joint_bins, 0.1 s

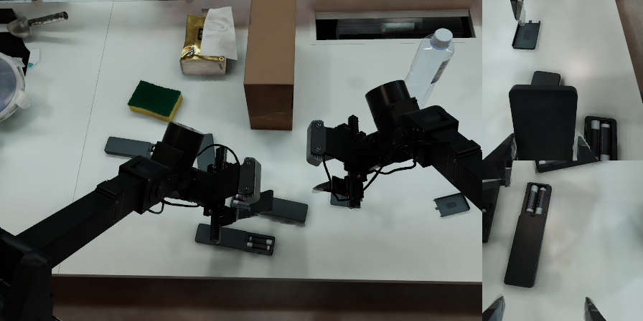R joints 18 103 73 -44 -35 -61, 333 -86 109, 3 63 -77, 100 -8 -3, 55. L joints -26 94 56 -22 42 57, 280 36 95, 0 -76 -65, -100 4 -5, 37. Camera -1 4 864, 43 7 -90, 3 -100 -6

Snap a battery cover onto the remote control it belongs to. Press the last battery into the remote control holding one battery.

138 141 146 108 163 138 163 110 137 149 99 95 122 77
